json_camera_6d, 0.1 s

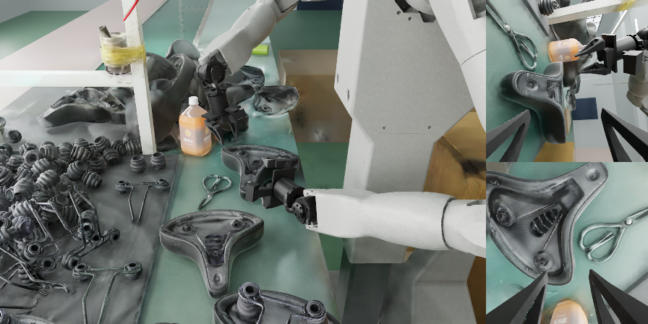R -44 -74 1266, 24 87 43, -80 42 -42, 51. L 59 33 1139, -48 -37 80, 10 -92 -37, 88. Camera 682, 0 -87 -49
{"right": {"position": [-0.044, -0.074, 1.266], "rotation": [0.551, 0.244, -0.798, -0.801, 0.424, -0.423], "gripper": 0.051}, "left": {"position": [0.059, 0.033, 1.139], "rotation": [-0.872, 0.102, -0.479, 0.096, -0.923, -0.372], "gripper": 0.088}}

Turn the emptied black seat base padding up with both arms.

{"right": {"position": [-0.044, -0.076, 1.262], "rotation": [0.595, 0.232, -0.769, -0.767, 0.451, -0.457], "gripper": 0.053}, "left": {"position": [0.064, 0.034, 1.147], "rotation": [-0.867, 0.117, -0.484, 0.091, -0.918, -0.385], "gripper": 0.090}}
